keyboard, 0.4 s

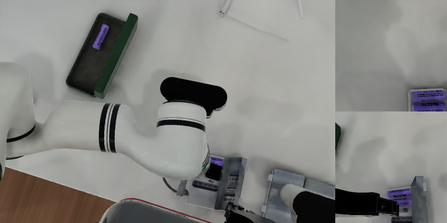R 115 959 54, -35 83 43, 87 46 -19, 9. L 50 964 118, 10 99 -3, 97 -10 -24, 49. Camera 1017, 0 97 23, 100 0 0

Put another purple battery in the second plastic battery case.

R> x6 L> d10 f2 s3 x10
